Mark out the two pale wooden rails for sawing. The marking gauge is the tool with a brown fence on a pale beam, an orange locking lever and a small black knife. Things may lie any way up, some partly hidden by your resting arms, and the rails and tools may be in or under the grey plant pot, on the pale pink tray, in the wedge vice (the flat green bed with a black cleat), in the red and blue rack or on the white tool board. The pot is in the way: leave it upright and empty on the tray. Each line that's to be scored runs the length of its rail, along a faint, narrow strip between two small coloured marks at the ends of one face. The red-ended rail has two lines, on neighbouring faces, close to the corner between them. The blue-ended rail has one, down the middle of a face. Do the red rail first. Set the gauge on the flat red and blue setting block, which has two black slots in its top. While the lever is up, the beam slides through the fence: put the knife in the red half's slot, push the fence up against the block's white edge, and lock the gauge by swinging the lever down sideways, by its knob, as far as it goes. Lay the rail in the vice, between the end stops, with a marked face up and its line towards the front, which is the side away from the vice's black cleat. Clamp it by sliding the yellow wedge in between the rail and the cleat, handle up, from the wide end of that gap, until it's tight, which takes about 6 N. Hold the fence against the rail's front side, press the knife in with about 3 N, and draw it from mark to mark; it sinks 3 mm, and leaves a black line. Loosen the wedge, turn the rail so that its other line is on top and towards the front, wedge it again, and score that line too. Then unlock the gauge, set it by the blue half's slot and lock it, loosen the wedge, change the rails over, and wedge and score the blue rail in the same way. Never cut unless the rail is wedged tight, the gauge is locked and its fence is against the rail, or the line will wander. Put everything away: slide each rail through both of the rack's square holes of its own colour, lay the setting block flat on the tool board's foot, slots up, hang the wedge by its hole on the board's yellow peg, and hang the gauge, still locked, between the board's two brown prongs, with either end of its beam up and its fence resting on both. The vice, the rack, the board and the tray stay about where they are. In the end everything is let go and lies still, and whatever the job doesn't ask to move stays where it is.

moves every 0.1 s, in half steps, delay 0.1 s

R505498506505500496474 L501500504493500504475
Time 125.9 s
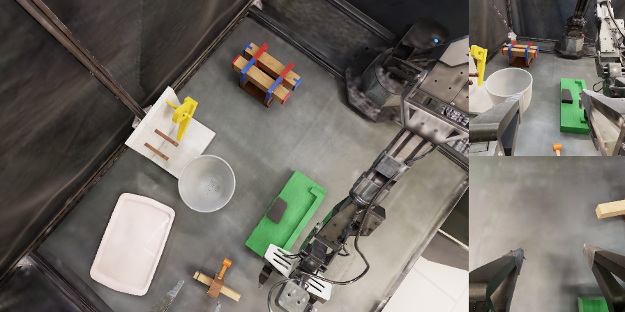C579 R521683204462566435417507556064 L484634219550515586587493451065

R512494511511498491474 L505502509488500507475
R514490514515498490485 L507496515485500510485
R513474510514498491500 L508490516483500511500
R508460504511498494500 L508488516483500511500
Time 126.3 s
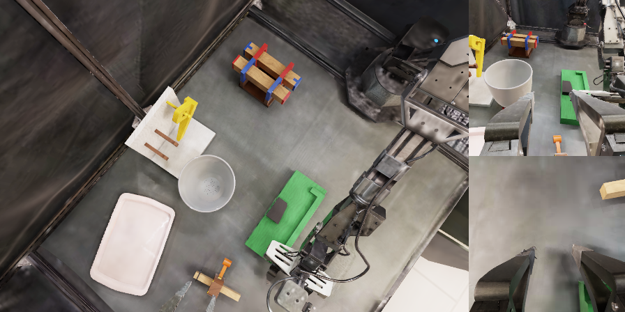C579 R524687208467575442417507556039 L485636220549524584587493451040

R508456501509496492500 L508486516483500511500
R510456500509496492500 L508488516483500511500
R510458502509496492500 L510488518480500511500
R510458502511496494500 L510488518480500511500
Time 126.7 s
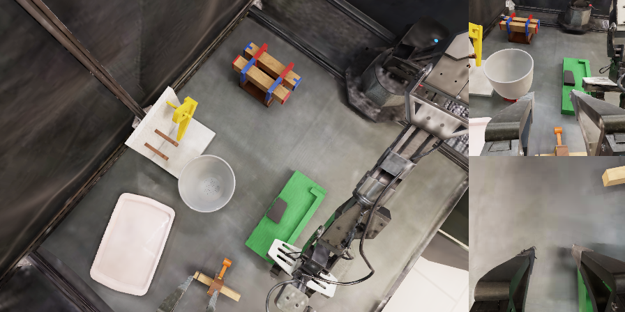C579 R527685211474582450417508556039 L485637222546538580588494453040

R510458502511496494500 L510486518482500512500
R505440519505508496500 L507486515485500513500
R499422534499522498500 L507484515485500510500
R497418541496526501500 L507486512488500507500
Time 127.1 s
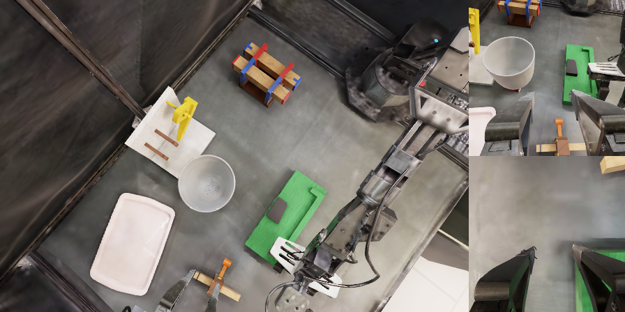C579 R529681215477587457420508559039 L486637225542552575589494454040

R500430554498524501500 L509484511489502506500
R501438564500526500500 L507486512489502509500
R499444565502526499500 L507482512491500508500
R497446569502526499500 L512492527486502511500
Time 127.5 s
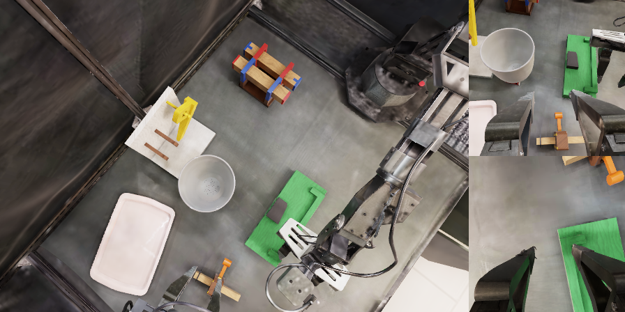C579 R529671224471588461431509572039 L487638226538561569589495455040

R498450574502528499500 L516500541484506515500
R500454575502528499500 L518504550484508515500
R499458578502528499500 L513500551484506515500
R498460579503528500500 L512496550484504515500
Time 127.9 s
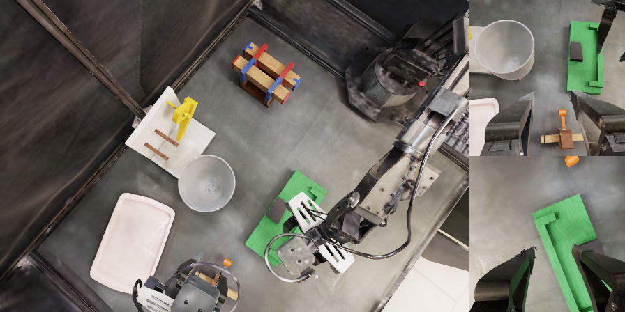C579 R529664237467589468446510583039 L489641232534572560588498452040

R499462578503528500500 L514494548484506515500
R501466580502528499500 L514494545483506517500
R500468582502528499500 L511494545484506518500
R500472582503528497500 L510492544485506517500
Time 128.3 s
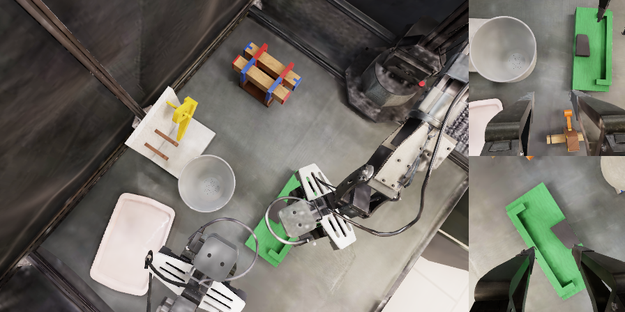C579 R530659251463590475462510592039 L491644239527583548586501450040

R499476584503528497500 L510492544485508517500
R499478584503530497500 L510490544484508515500
R500480582503528497500 L509490542484506515500
R499484584505528496500 L507492541485506517500
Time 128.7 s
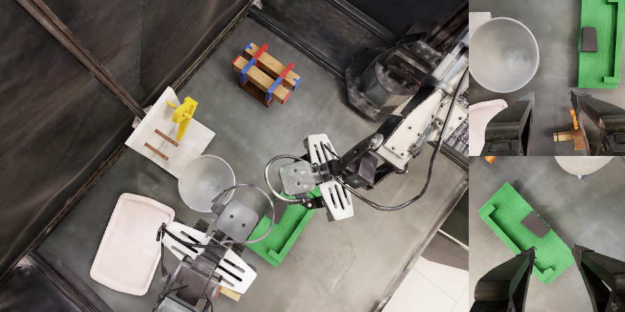C579 R530654265461591483479509597039 L493646246519591536584504446040

R500486585505530496500 L507492541485506517500
R499488581505530496500 L509490536487508516500
R499490581505530496500 L509494534485508517500
R502494584505530496500 L508496532484508518500
